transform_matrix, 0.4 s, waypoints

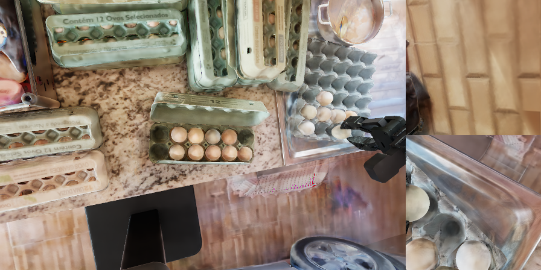R 203 -648 96, 3 -4 -100, 87 49 0, 38. L 488 322 287, 92 -30 -25, -31 -95 -1, 95. Camera 307 -89 694, -7 -22 -97, -14 -96 23
right matrix: -0.493 0.870 0.027 0.203 0.869 0.494 -0.041 -0.648 -0.049 0.003 -0.999 0.096; gripper: 0.038
left matrix: 0.239 -0.309 0.921 0.488 -0.090 -0.951 -0.295 0.322 0.967 -0.013 -0.255 0.287; gripper: 0.095

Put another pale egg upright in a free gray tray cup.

right matrix: -0.494 0.869 0.026 0.203 0.868 0.495 -0.041 -0.647 -0.048 0.002 -0.999 0.084; gripper: 0.030
